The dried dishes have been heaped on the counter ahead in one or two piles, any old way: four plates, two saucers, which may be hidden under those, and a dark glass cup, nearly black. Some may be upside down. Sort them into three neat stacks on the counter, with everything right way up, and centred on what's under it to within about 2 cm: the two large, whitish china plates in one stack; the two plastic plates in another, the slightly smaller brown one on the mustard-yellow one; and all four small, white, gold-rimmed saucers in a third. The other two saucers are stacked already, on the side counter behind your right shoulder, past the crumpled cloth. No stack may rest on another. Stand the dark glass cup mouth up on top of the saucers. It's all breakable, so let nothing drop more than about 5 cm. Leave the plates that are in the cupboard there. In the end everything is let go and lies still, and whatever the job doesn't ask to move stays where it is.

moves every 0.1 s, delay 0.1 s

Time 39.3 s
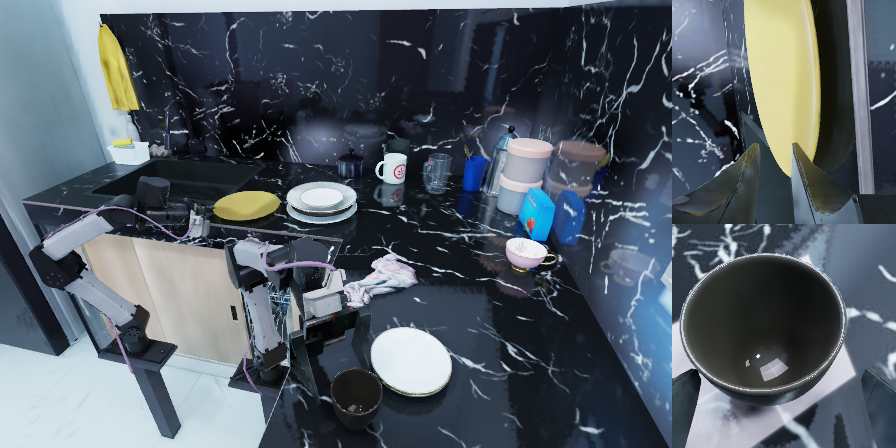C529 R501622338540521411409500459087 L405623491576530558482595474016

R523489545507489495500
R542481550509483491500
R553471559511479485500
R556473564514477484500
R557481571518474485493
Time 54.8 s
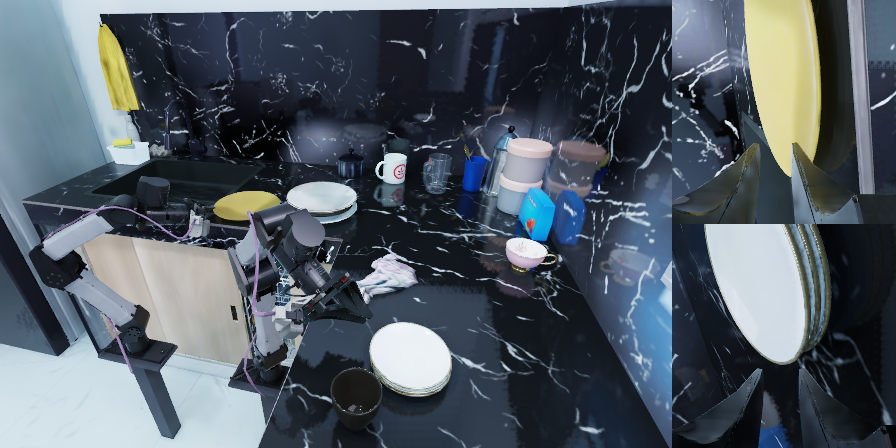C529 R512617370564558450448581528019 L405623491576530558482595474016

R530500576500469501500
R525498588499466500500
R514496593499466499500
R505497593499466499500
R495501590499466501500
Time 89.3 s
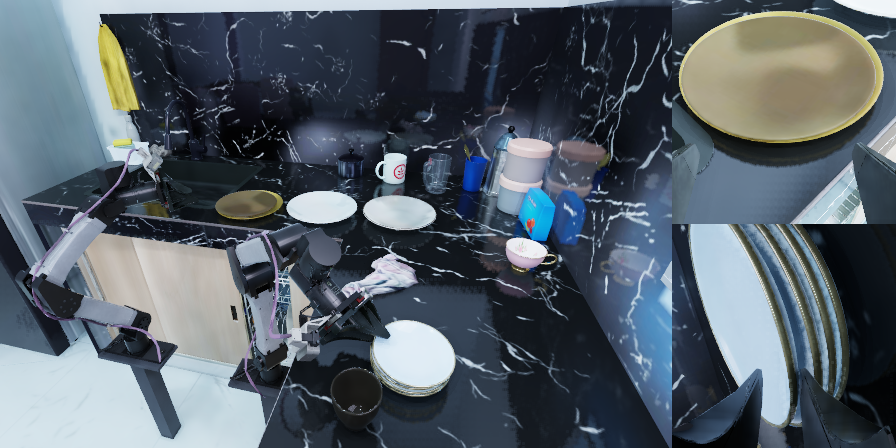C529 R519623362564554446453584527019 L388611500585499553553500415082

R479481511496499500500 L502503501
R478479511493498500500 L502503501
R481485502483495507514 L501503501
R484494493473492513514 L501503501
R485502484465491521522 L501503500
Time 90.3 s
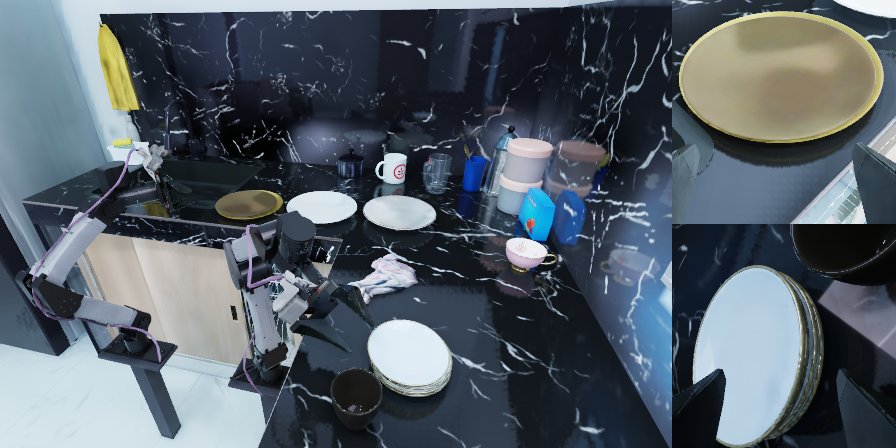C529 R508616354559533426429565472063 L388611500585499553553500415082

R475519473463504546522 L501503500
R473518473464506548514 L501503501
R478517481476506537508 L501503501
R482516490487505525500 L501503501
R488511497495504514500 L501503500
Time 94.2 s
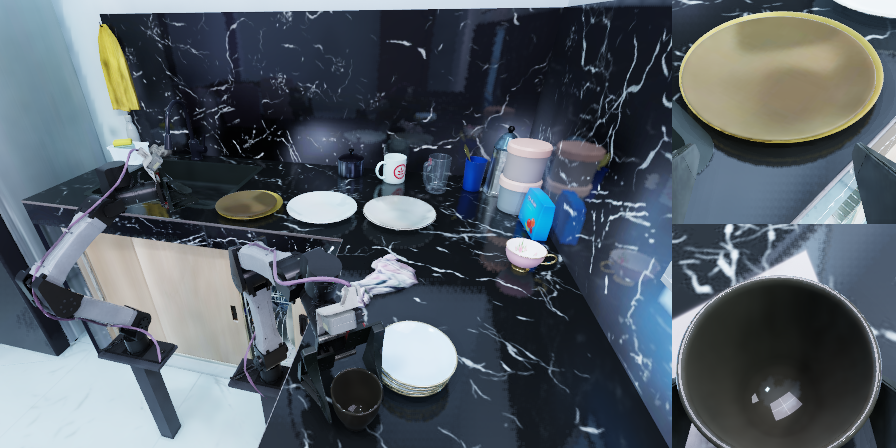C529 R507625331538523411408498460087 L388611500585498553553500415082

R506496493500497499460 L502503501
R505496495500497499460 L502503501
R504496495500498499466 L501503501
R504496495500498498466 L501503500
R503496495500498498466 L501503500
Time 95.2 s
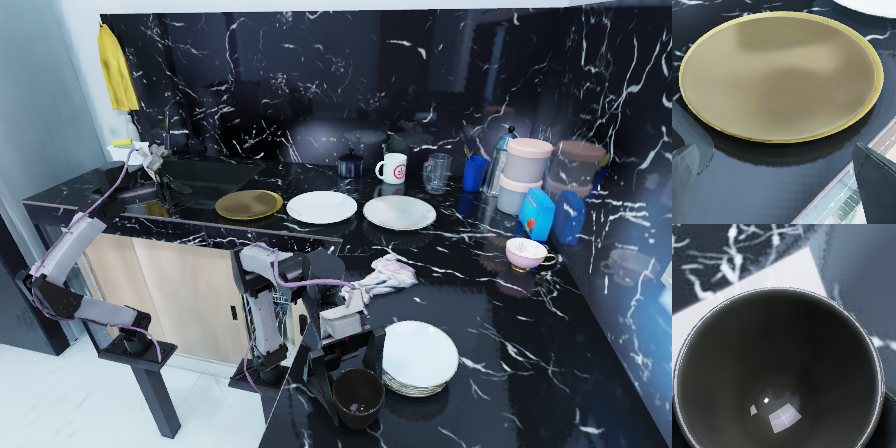C529 R508624330539525411409498459075 L388611500585498553553500415082

R499446502493499495490 L501503501
R500450502494499495490 L501503501
R500455501495499496490 L501503501
R501469499496499497490 L501503500
R502480497497499498490 L501503500
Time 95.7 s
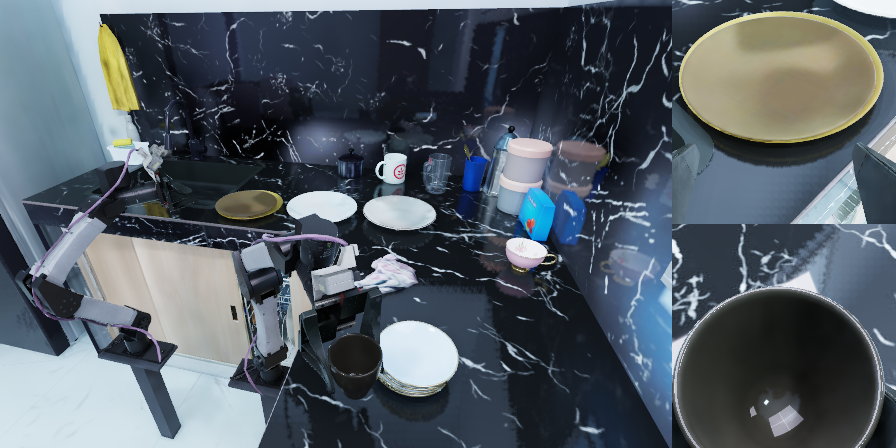C529 R506606332540518410409499459075 L388611500585498553553500415082

R503493497 L501503500
R504498495 L502503501
R504501495 L502503501
R505505494 L501503501
R503506496 L501503501
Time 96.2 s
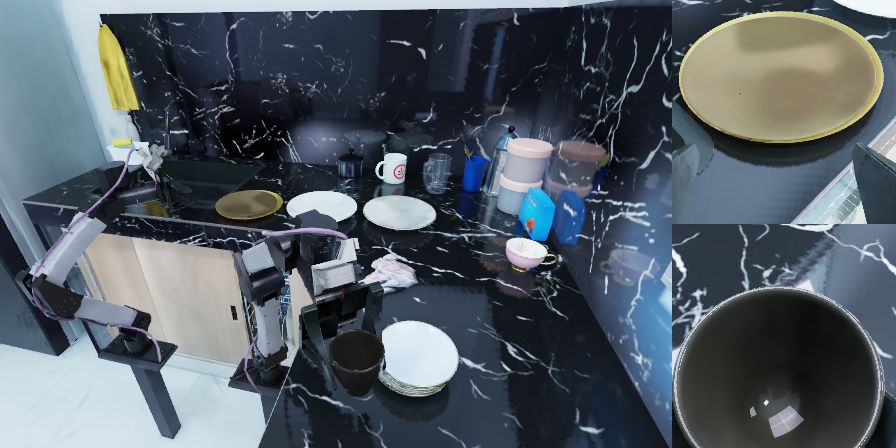C529 R507606330540517410409499459076 L388611500585498553553500415082

L501503500
R498492502497499498490 L501503500
R497487503496499497490 L501503501
R497487504497499497490 L501503501
R497488504497499497490 L502503501
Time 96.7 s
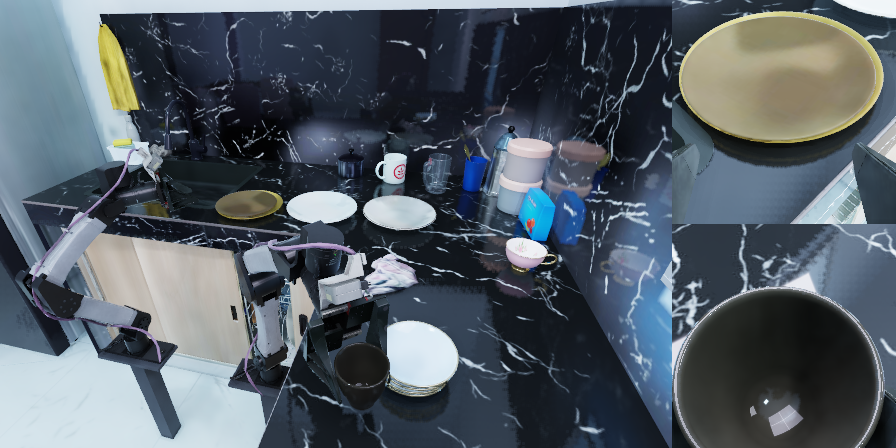C529 R509609329540519410409499459076 L388611500585498553553500415082

R497488504497499497490 L502503500
R497488504497499497490 L501503500
R496488504497499497490 L501503501
R497488504497499497490 L501503501
R497487504497499498490 L501503501
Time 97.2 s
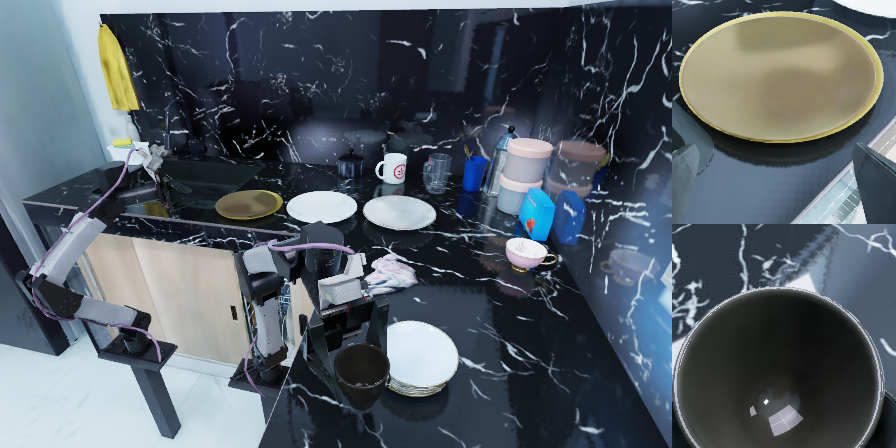C529 R509609329540519410409499459076 L388611500585498553553500415082

R497487504497499498490 L501503501
R497487504497499497490 L501503500
R497487504497499497490 L501503500
R505485510498495497490 L502503500
R514482515498492497490 L502503501
R534479531497482497490 L501503501
R553476542496474496490 L501503501
R562492551499468498490 L501503500
R562505554502466500490 L501503501
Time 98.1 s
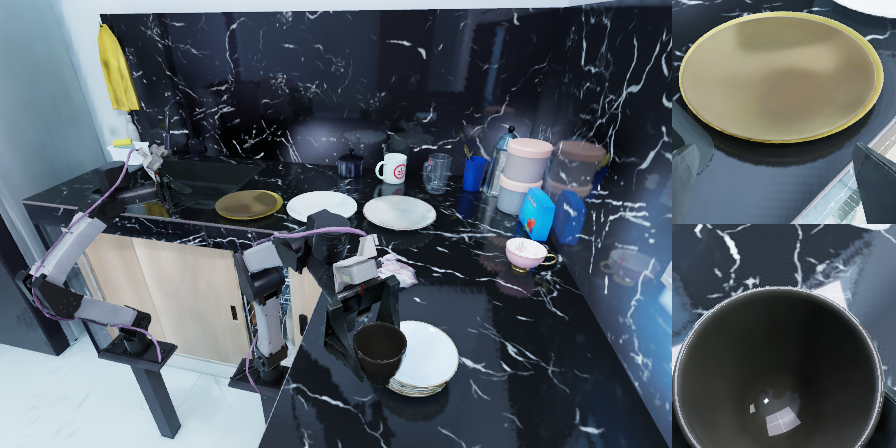C529 R519606338554517418417499445076 L388611500585498553553500415082

R549518546504472502490 L501503501
R537525538504477503490 L501503501
R520519524502486501490 L501503500
R507508515499492498490 L502503500
R499500511498495497490 L501503501
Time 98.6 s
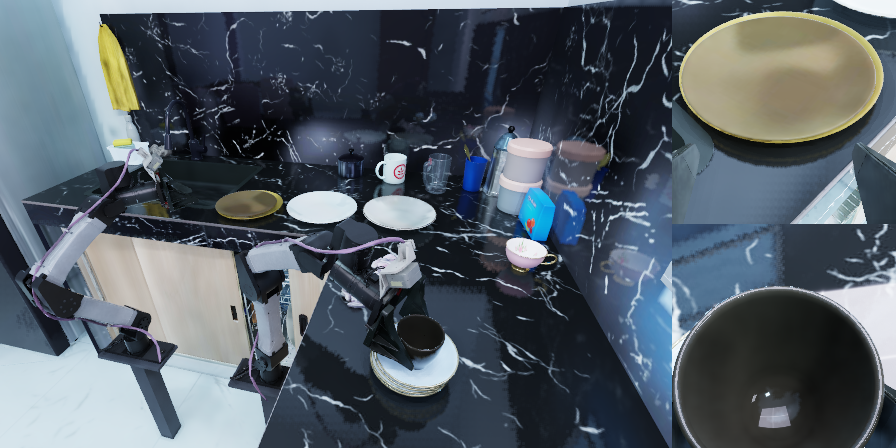C529 R535616352574525438436499423076 L388611500585498553553500415082

R500503509500496498490 L501503501
R502503506500496499490 L501503500
R503502505501496500490 L501503500
R503502505501496500490 L501503501
R503502504501497500490 L502503501
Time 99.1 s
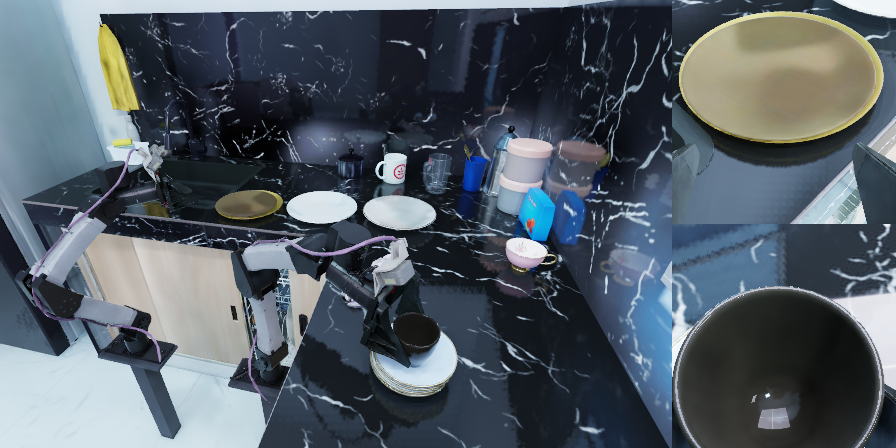C529 R534617353575522438437499423076 L388611500585498553553500415082

R503502504501497500490 L502503501
R503502504501497500490 L501503500
R503502505501497500490 L501503500
R503502504501497500490 L501503500
R503502504501497500490 L501503501
R504502504501497500490 L501503501
R503502504501497500490 L501503501
R503502504501497500490 L501503500
R503501504501497500490 L501503500
R503501503501497500514 L502503500
R504501503501497500513 L502503501
R504502503501497500511 L501503501
R503501503 L501503501
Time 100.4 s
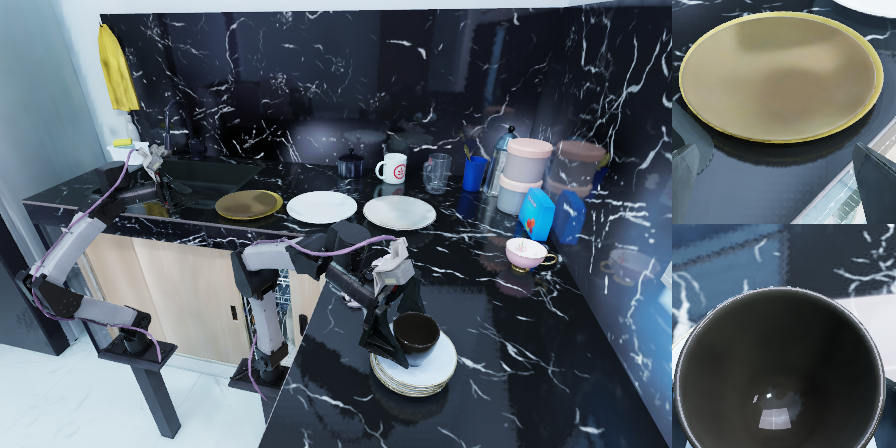C529 R535617353576522439438499422087 L388611500585498553553500415082

R503501502 L501503500
R502501502 L501503500
R494500508 L501503501
R486499515 L501503501
R478496520 L502503501
R474491523 L502503500
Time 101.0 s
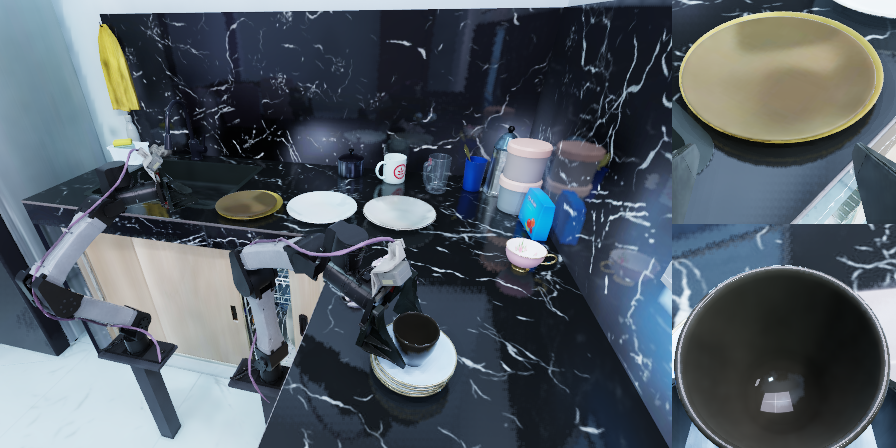C529 R532618356576523439438499422087 L388611500585498553553500415082

R474488527501498498500 L501503500
R475488529502497498500 L501503501
R493486544507492496500 L501503501
R511484558512487493500 L501503501
R520480571517484490500 L501503500
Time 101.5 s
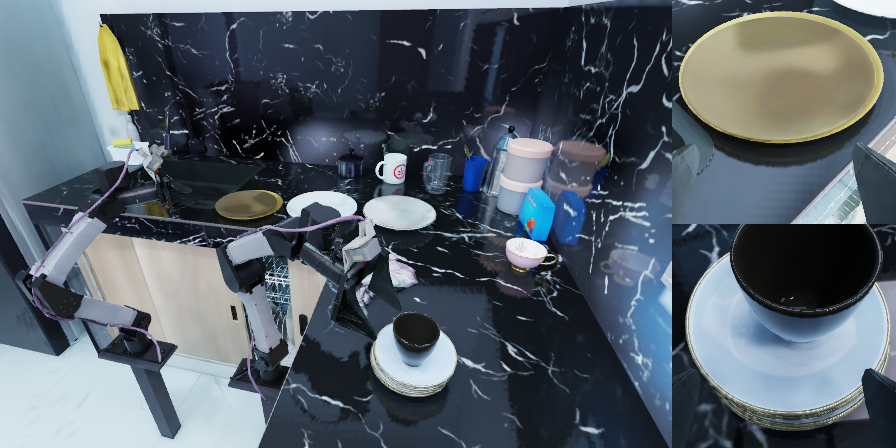C529 R523614370579525444442502418087 L388611500585498553553500415082

R518477575521484488500 L501503500
R514480579524483489494 L501503501
R510484581527483490494 L501503501
R504490585529483493486 L502503500
R497492587530483495489 L501503500
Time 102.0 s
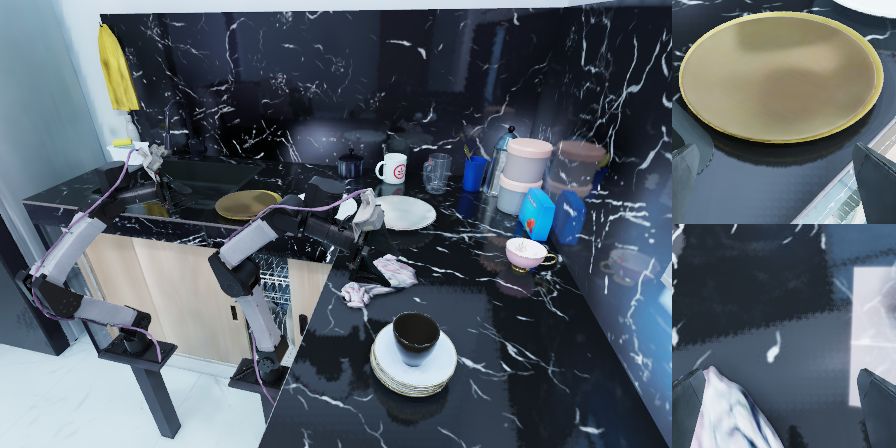C529 R530610404593528476468528410079 L388611500585498553553500415082

R484490584531483497484 L501503501
R475490579531485499489 L501503501
R467493574531485502484 L502503501
R463496571531485505490 L501503500
R459502564530485510484 L501503500
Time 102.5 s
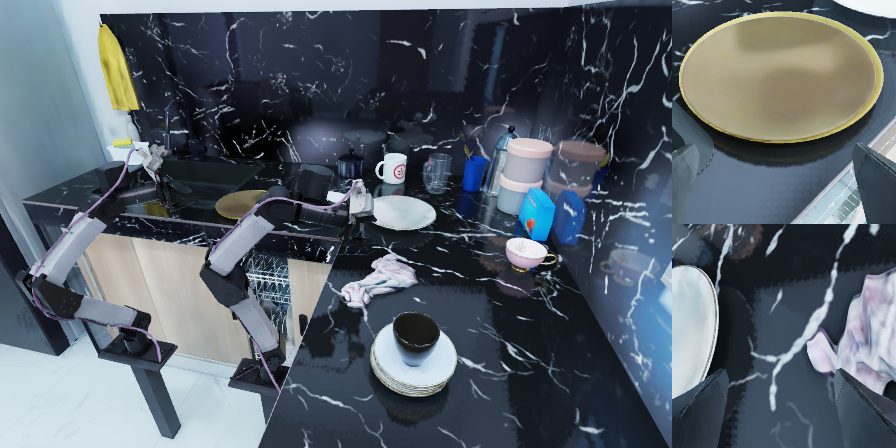C529 R522608440595528516496560420054 L388611500585498553553500415082

R457504560529486513489 L501503500
R452505552527486515484 L501503501
R448505546526486517490 L501503501
R445511537524487519490 L502503501
R443518533523487521495 L501503500
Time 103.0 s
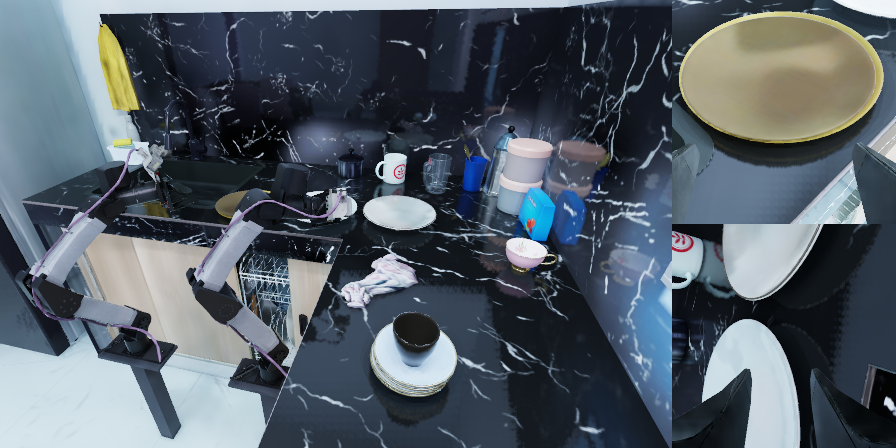C529 R499610465580531552504582444030 L388611500585498553553500415082

R442529527520487523500 L501503500
R443534523519487524500 L501503500
R463530521514492520500 L502503501
R482523521510498516500 L501503501
R498512516505502510500 L501503501
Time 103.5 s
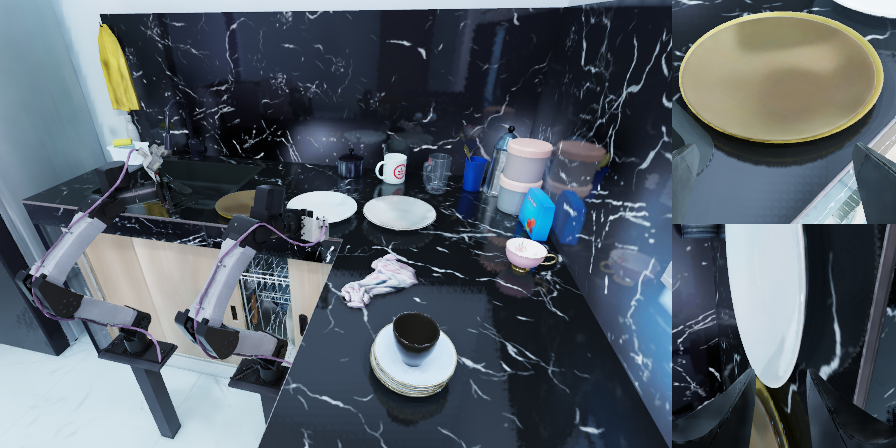C529 R474622476555533577494593464027 L388611500585498553553500415082

R504508509502504507500 L501503500
R506500503502504503500 L501503500
R505500503501503502500 L501503501
R504500502 L501503501
R504500502 L502503501
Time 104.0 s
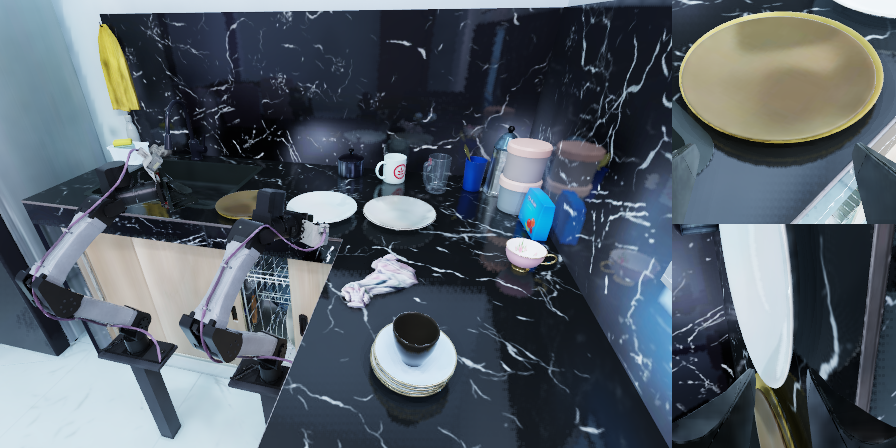C529 R473625478553534578488594467027 L388611500585498553553500415082

R504500502 L502503500
R504500502 L501503500
R504500502 L501503501
R504500502 L501503501
R504500502 L501503501
R504500502 L501503500
R503500502 L501503500
R503500502 L501503500
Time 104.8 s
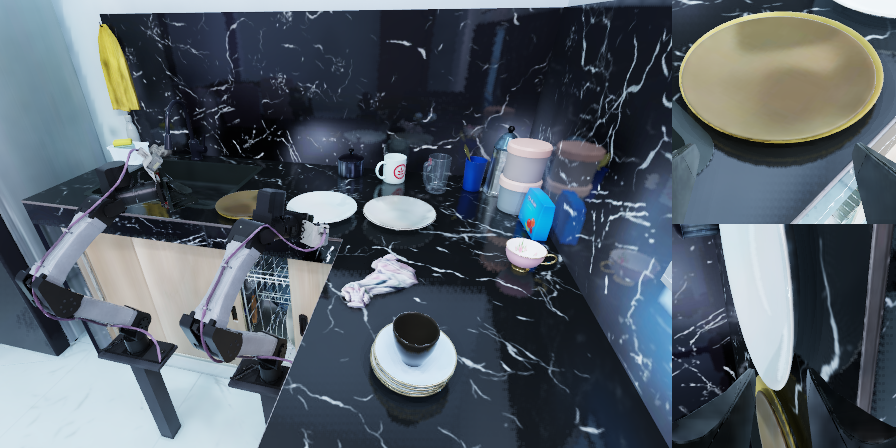C529 R474625479553534577487594467027 L388611500585498553553500415082

R502499501 L501503501
R502499501 L502503501
L502503500
L501503500
L501503501
L501503501
L501503501
L501503500
L501503500
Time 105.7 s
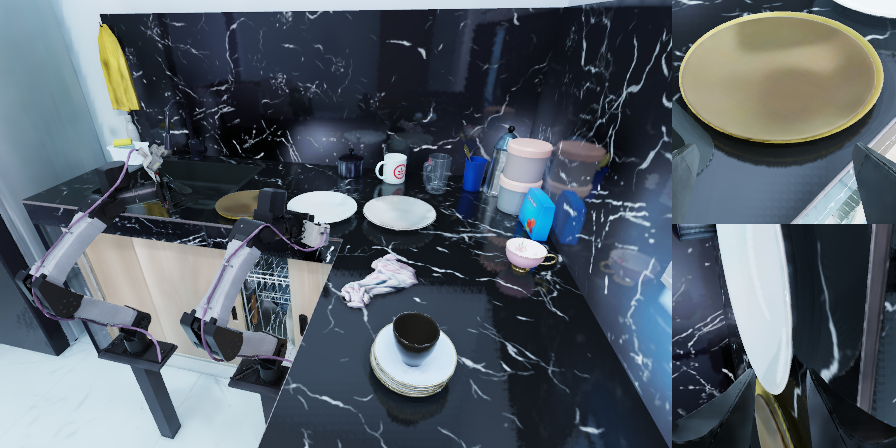C529 R474625479553535577486593467027 L388611500585498553553500415082

R499498499 L501503501
R499498500 L502503501
R504503508 L502503500
R510507516 L501503500
R510514518 L501503501
R508520516496500502500 L501503501
R507517515497500502500 L501503501
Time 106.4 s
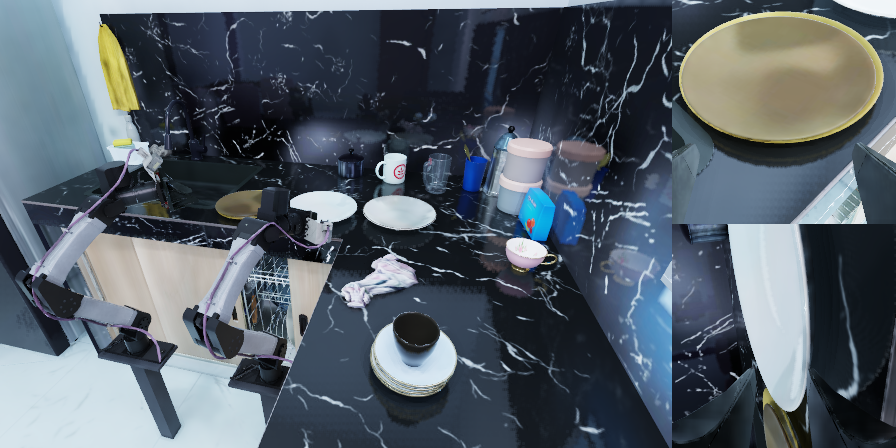C529 R476625484554533578487594469027 L388611500585498553553500415082

R506513514 L501503500
R504511510 L501503500
R503510509 L501503500
R503509508 L501503501
R504509508 L502503501
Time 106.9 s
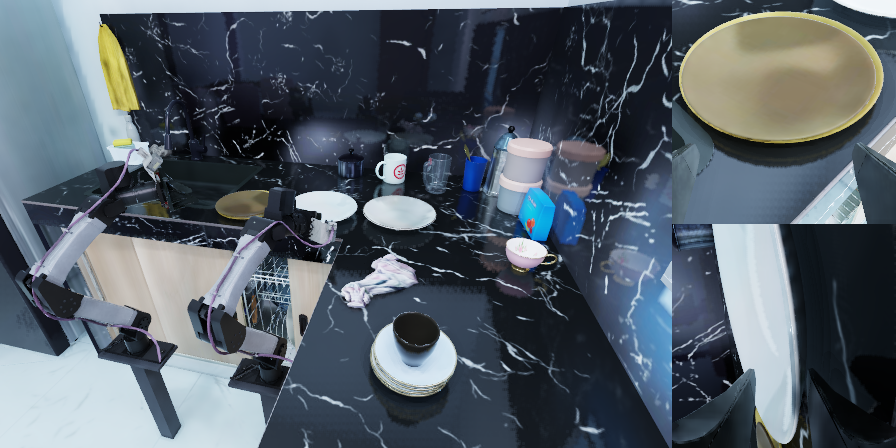C529 R479628489554534577487594468027 L388611500585498553553500415082

R504509509 L501503501
R503508506 L501503501
R501508502496500501491 L501503501
R499510499493500502491 L501503501
R498509497491500503487 L501502501
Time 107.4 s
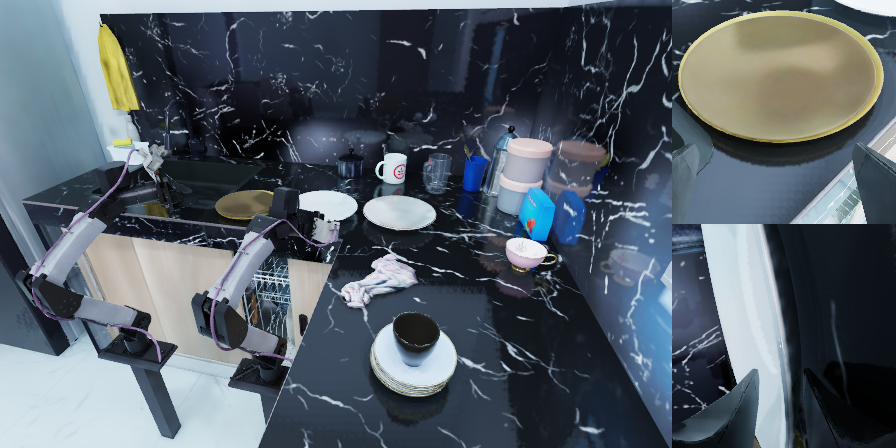C529 R481631492553537576485593465021 L388611501585499553553500415082

R498503496492500503491 L501502501
R498501497495500502486 L501502500
R498502498497500500491 L501502500
R498500498499500500495 L501502501
R498500498499500500495 L501502501
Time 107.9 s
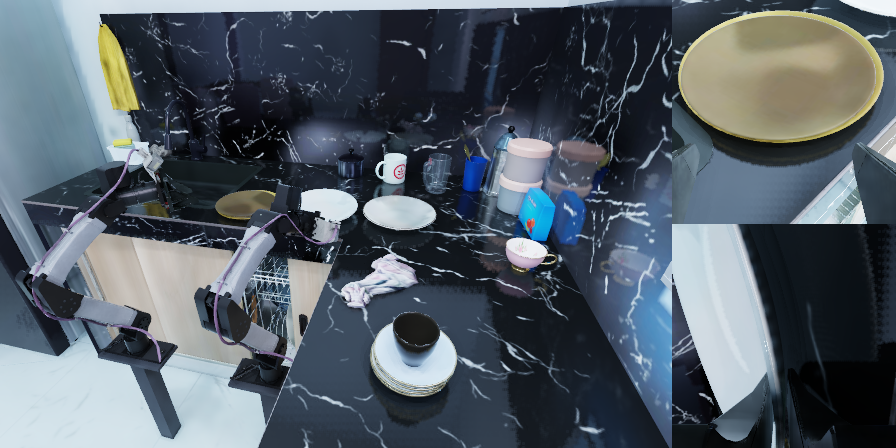C529 R480633491552544573482589459006 L388611501585499553553500415082

R498500498499500500495 L501502501
R498500498 L501502501
R498500498 L501502500
R498500498
R499500498 L501502501
L501502501
L501502501
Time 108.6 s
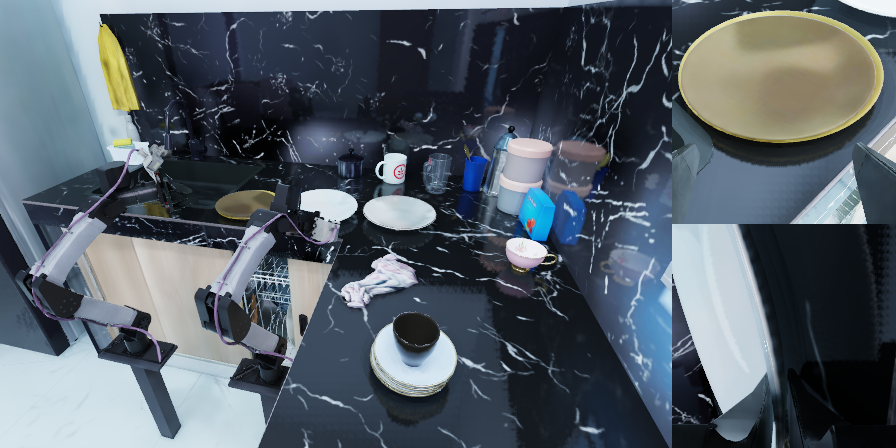C529 R480633491553545572482589458006 L388611501585499553553500415082

L501502500
L501502500
L501502501
L501502501
L501502501
L501502501
L501502501
R499489499503500499495 L501502500
R498478498507500499495
R497464496509501498495 L501502501
R497450495512501498495 L501502501
R498444496512501497495 L501502501
R498442497512501497495 L501502501
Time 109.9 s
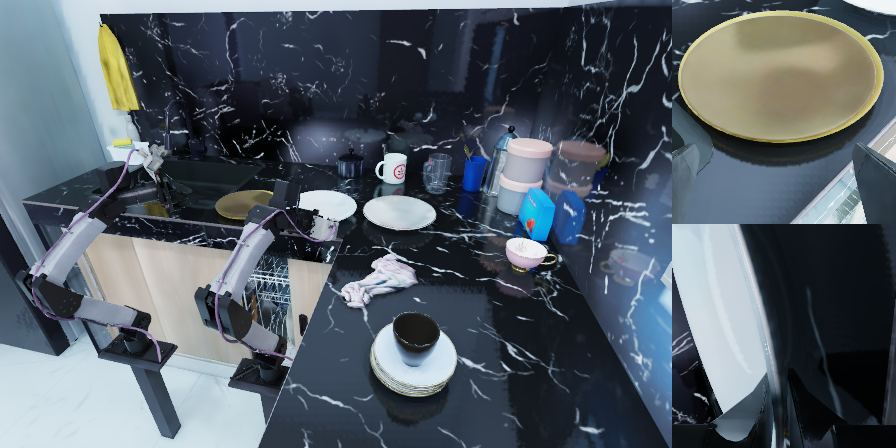C529 R479630489552547571481588456006 L388611501585499553553500415082

R502447498511502498495 L501502501
R506452499509503498495 L501502500
R520457501509505497495 L500502500
R533461501509508497495 L500502500
R529467501509507496495 L501502501
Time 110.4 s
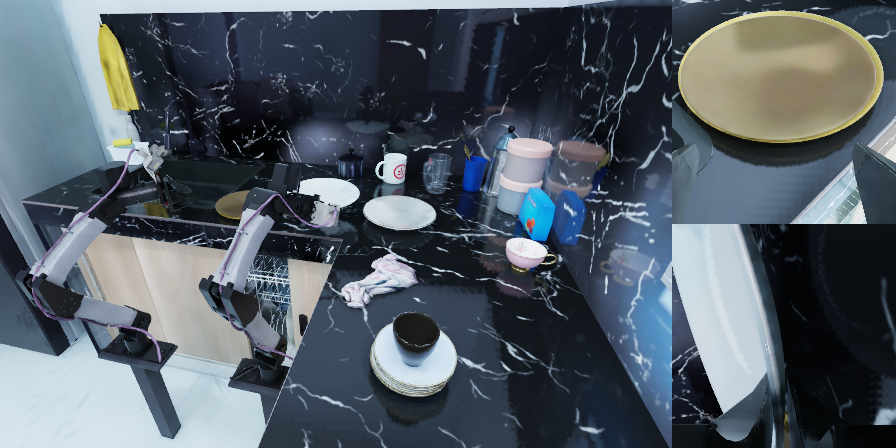C529 R483619488555546570479588457006 L388611501585499553553500415082

R529471501508505496495 L501502501
R531471499508504496495 L501502501
R533470499508505495495 L501502501
R534472496508505495495 L501502500
R534473495508504495495
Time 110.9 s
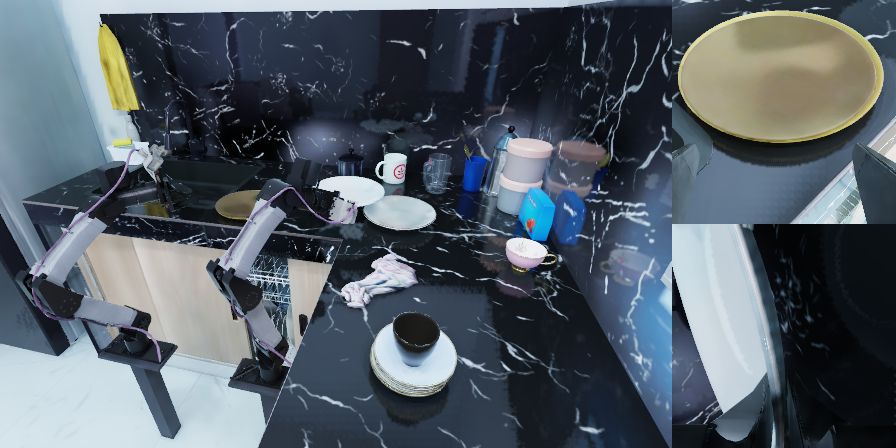C529 R499616487564547561474588459006 L388611501585499553553500415082

R533472494508504494495 L500502501
R533472493508504493495 L501502501
R534472492508504493495 L501502501
R533472491507503493495 L501502500
R534473490506504493495
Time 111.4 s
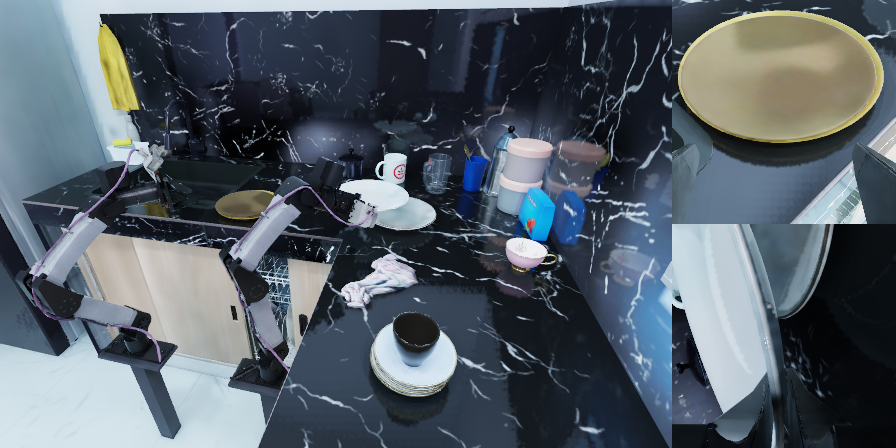C529 R516617482570549553469587461006 L388611501585499553553500415082

R533475488505503494495 L500502501
R525477490505502494495 L501502501
R518483494503501496495 L501502501
R511487498501499498495 L501502500
R506491501499498500495
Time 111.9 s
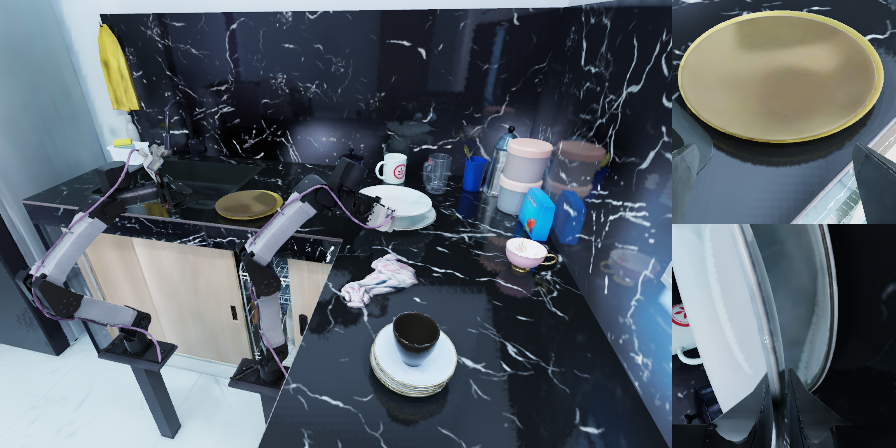C529 R529618476572552545463584461006 L388611501585499553553500415082

R505494503498498500495 L500502501
R504495504 L501502501
R504494504502499495495 L501502501
R502491503504499494495
R498491501503499496495
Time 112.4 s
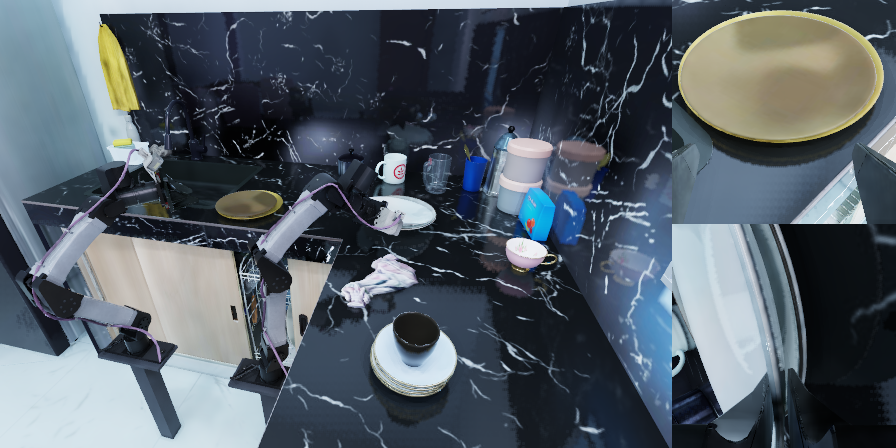C529 R531624476567561542458578454006 L388611501585499553553500415082

R497489500503499496495
R497491500502499497495
R497491500502499497495
R497494500501499498495
R498497500500499499495
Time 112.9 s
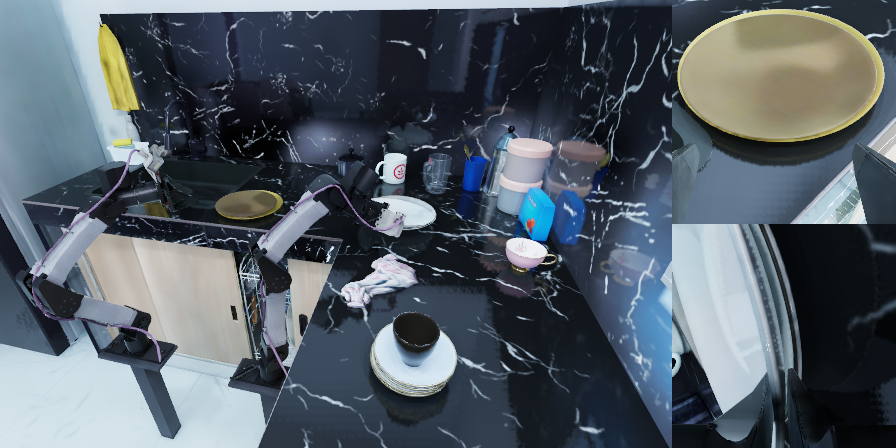C529 R532625477567561542458578454006 L388612501585499553553499415082

R498499501499499500495
R499500501
R502500501
R503501502
R503501502
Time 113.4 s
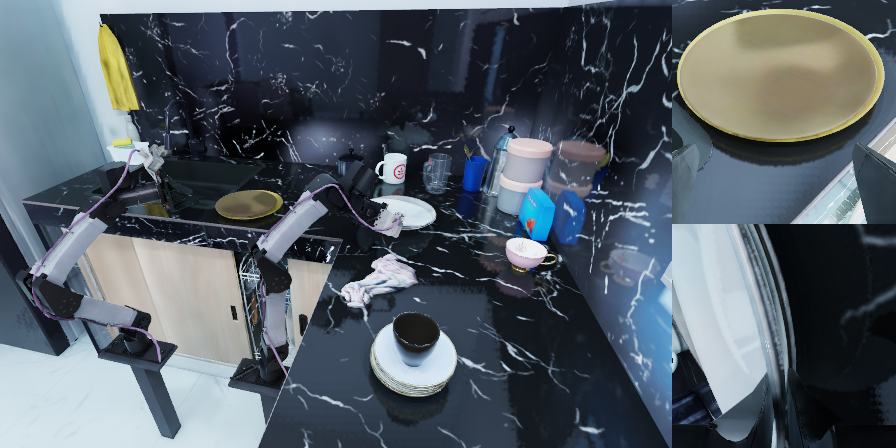C529 R531625476566562542457577453006 L388612501585499553553499415082

R503501502
R503501502
R503501502
R503501502
R503501502
R503501502
R503501502
R502501502
R501501501
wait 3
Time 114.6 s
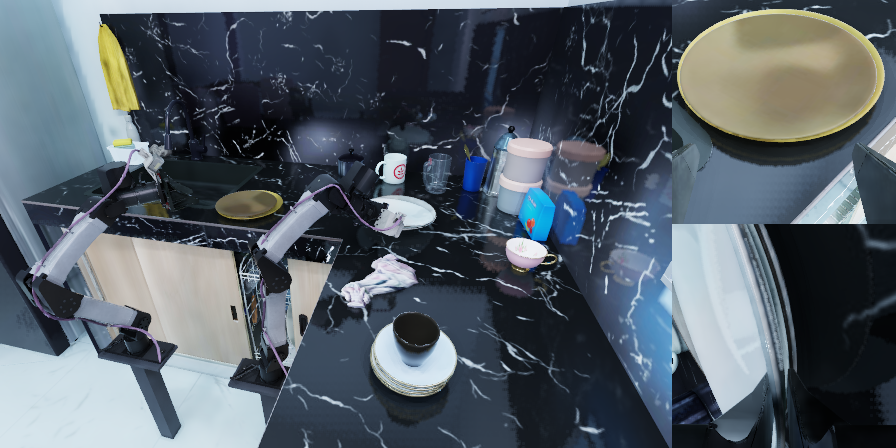C529 R531625476567562542457577453006 L388612501585499553553499415082

hold
hold
hold
hold
R499502500500499500529
R500503500500499500529
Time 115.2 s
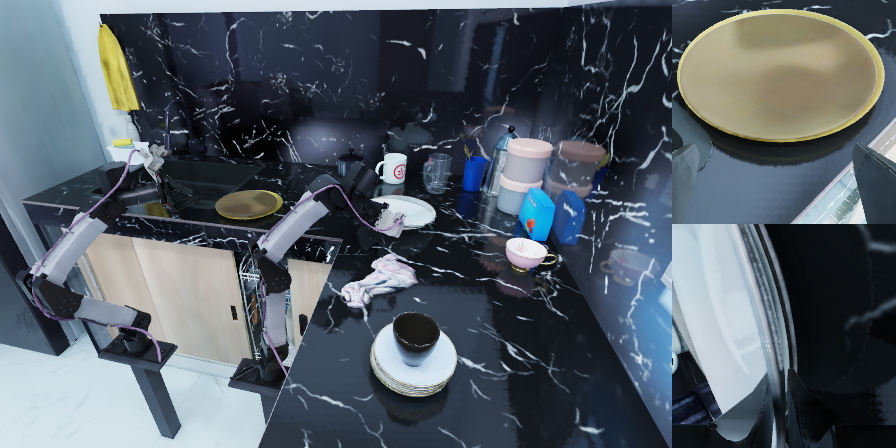C529 R532625477567561542458578453009 L388612501585499553553499415082

R499505500499500501532
R499503500500500501512
R500500500501501500516
R499500500501501500510
R492495492501501500513
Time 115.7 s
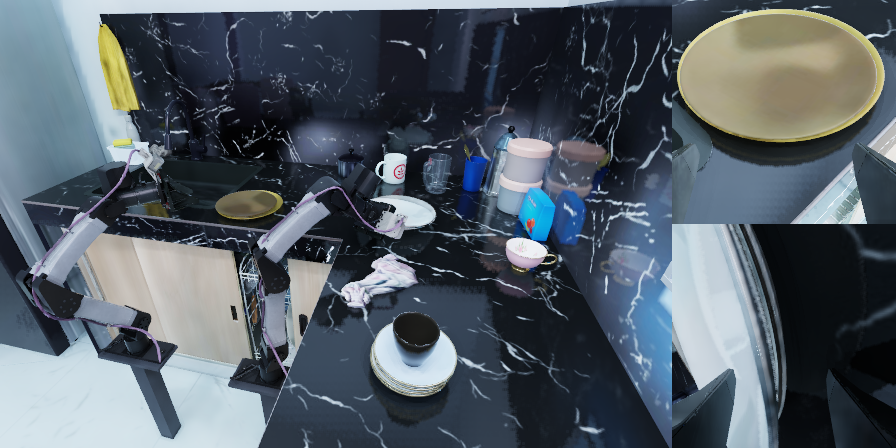C529 R532628477566563542458576451051 L388612501585499553553499415082

R485489484501501499508
R478487477495494495510
R475487472488488490506
R479492477479476484508
R483494483473468479505
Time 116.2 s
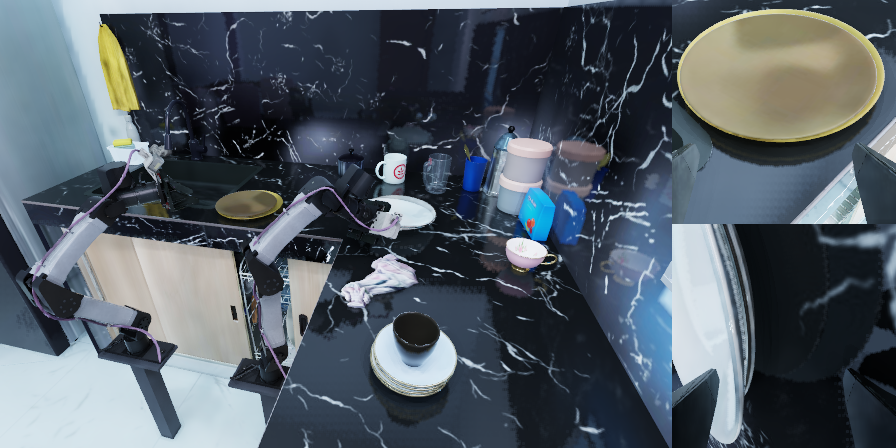C529 R526626470565564541465573442068 L388612501585499553553499415082

R491498494469458474506
R497503501466452472500
R502511507464448470506
R507518510463447470500
R510520512466448469506
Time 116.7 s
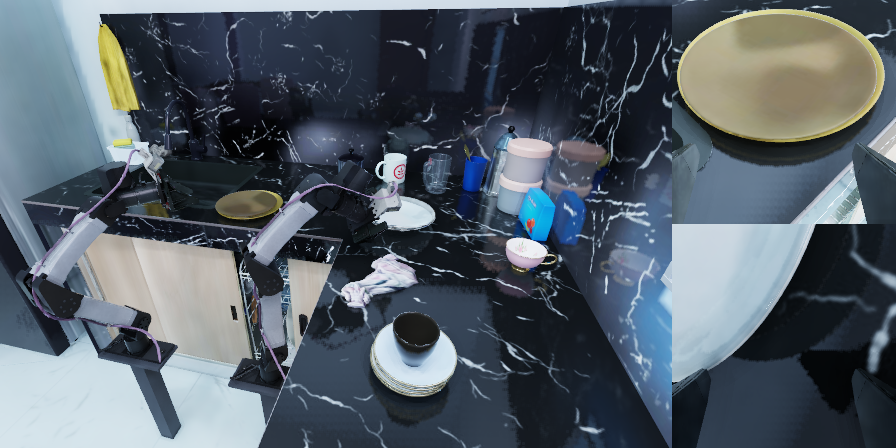C529 R524626468563559550525546415077 L388612501585499553553499415082

R510519515468448468500
R510516518477460477500
R510511521485472484500
R513508521492485492500
R513508521496492498500
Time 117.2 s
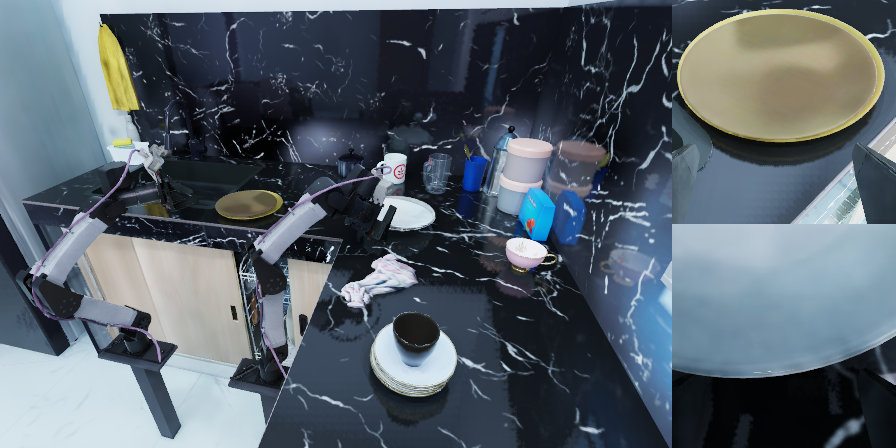C529 R528631472554559560574502432082 L388612501585499553553499415082

R514505520499496501500
R513500519
R514500518
R513501518
R510501514
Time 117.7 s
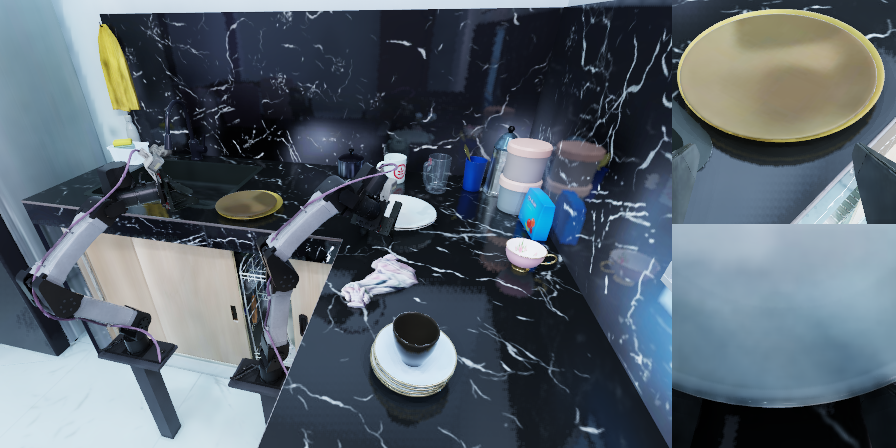C529 R533632478551560562578499438082 L388612501585499553553499415082

R505501510501502502500
R497499501501502502500
R492498493501502502500
R486490486506502499500
R480482480511502495500
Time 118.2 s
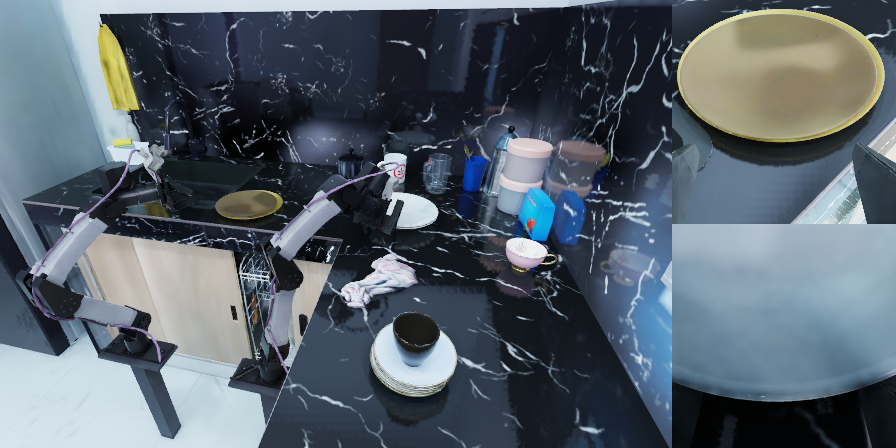C529 R534632480551559562578498438082 L388612501585499553553499415082

R478469479520501487500
R475458481528500482500
R471458483531498482500
R470463486532496485500
R477477493526495493500
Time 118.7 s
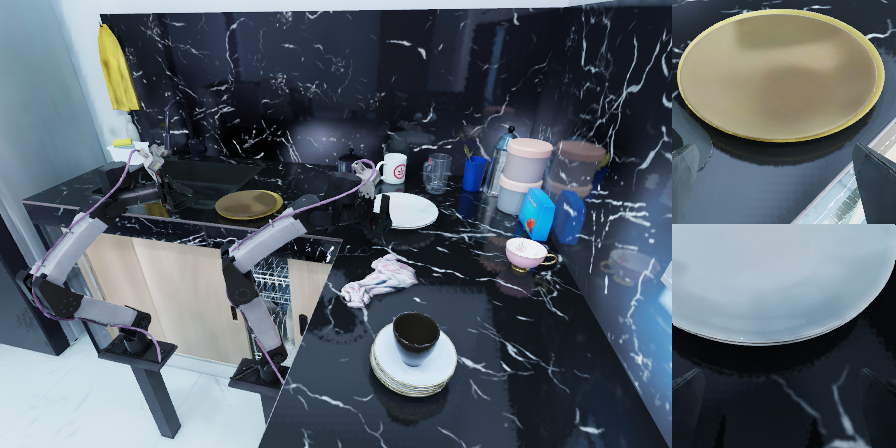C529 R528616470566519572575490434082 L388612501585499553553499415082

R483490497520494500500
R491500502512495506500
R495505503507496508500
R497503503505497507500
R498502502504499505500
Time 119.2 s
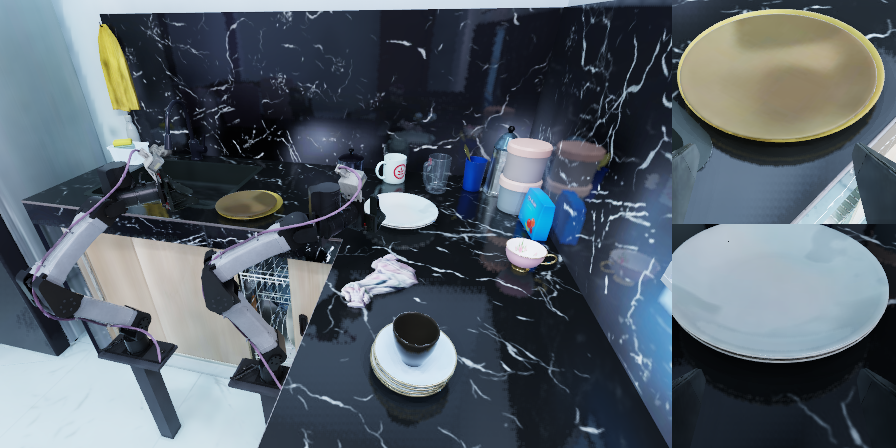C529 R523610468564499577577495436082 L388612501585499553553499415082

R499501501503499504500
R499500501503500504500
R499499501503500504500
R499500501503500504500
R499499500503500504500
R499499500503500504500
R499499501503500503500
R499499501503500503500
R499499500503500503500
R499500500503500504500
R499500501503500504500
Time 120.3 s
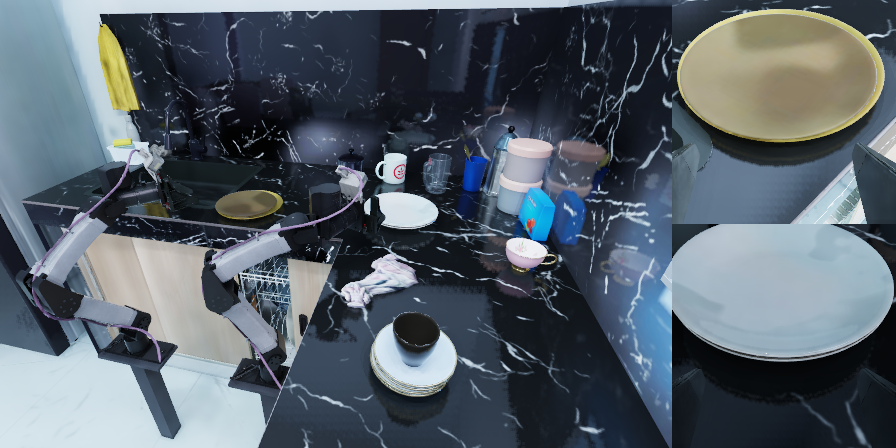C529 R523611468563499577577497437082 L388612501585499553553499415082

R499500501503500504500
R499500500503500504500
R499500500503500504500
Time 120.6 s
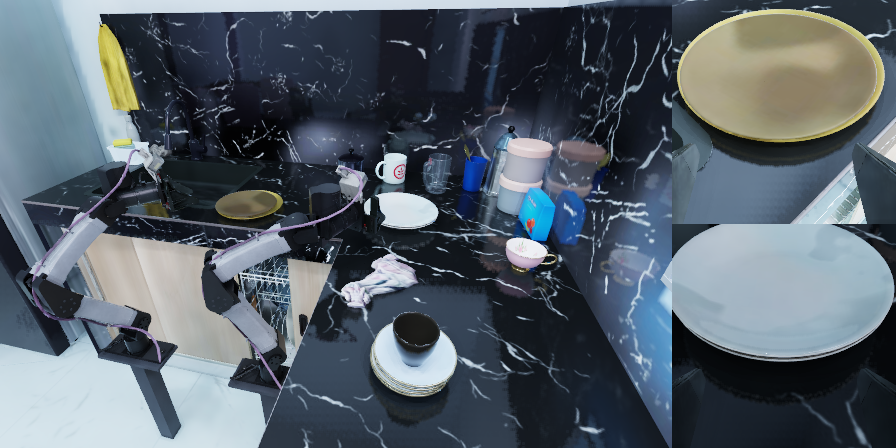C529 R523611468563499577577497437082 L388612501585499553553499415082

done
